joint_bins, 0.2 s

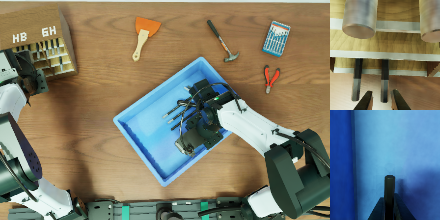R joints 27 96 52 -48 -15 -100, 212 -101 35, -14 16 -98, 81 59 -2, 7. L joints 20 105 62 -15 6 6, 409 399 64, 50 12 -86, 25 -97 1, 18. Camera 30 30 885, 32 -4 -95, -3 -100 3

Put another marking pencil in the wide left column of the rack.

116 129 141 104 104 114 0 129 128 128 128 128 128 56
